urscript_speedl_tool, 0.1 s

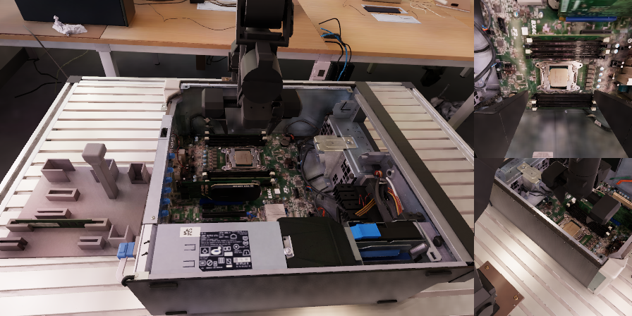R 47 374 419, 1 100 0, -100 1 -7, 85. Camera 470, 5 74 67, 100 -6 0

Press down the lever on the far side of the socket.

halt
